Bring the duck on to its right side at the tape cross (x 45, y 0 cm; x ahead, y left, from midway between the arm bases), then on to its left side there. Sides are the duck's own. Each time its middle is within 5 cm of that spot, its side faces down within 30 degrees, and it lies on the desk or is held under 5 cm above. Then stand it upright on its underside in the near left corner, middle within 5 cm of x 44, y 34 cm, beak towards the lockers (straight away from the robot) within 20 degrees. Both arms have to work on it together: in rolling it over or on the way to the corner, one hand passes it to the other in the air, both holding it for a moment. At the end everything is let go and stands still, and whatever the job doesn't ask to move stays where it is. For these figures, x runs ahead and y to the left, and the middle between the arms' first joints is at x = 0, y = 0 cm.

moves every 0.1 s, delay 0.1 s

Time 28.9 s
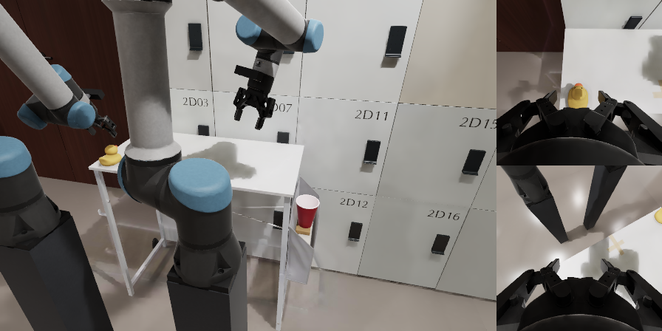C528 R501587478468592475428494569085 L365612519512587548597499476085

hold
hold
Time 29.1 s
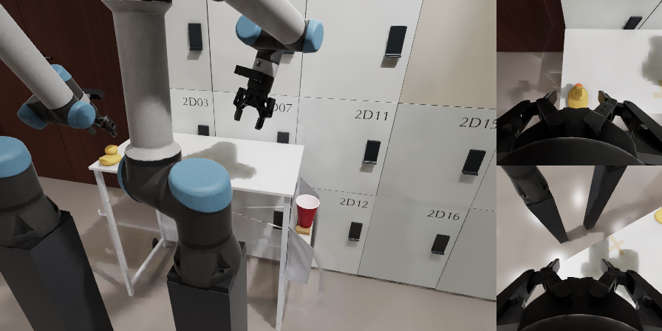C528 R501587478468592475428494569085 L365612519513587548597499476085

hold
hold
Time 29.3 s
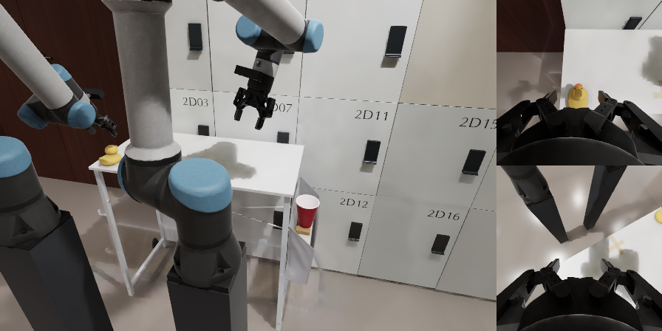C528 R501587478468592475428494569085 L365612519513587548597499476085

hold
hold
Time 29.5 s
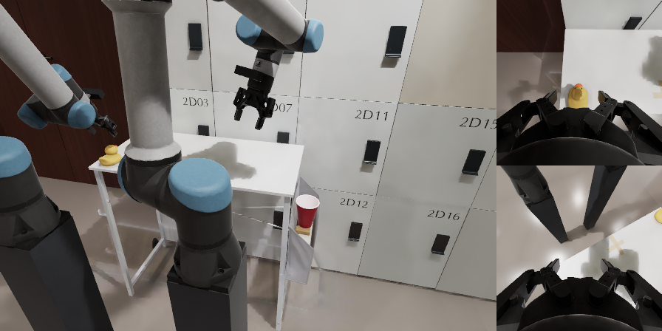C528 R501587478468592475428494569085 L365612519513587548597499476085

hold
hold
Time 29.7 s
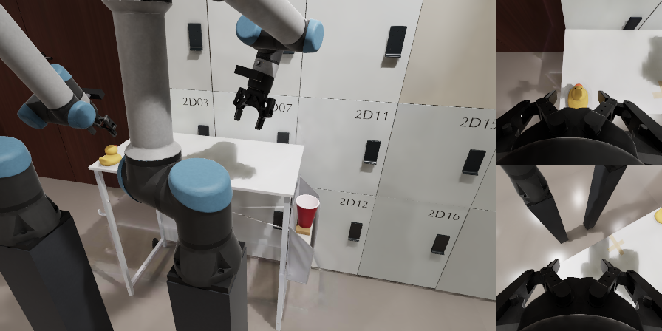C528 R501587478468592475428494569085 L365612519513587548597499476085

hold
hold
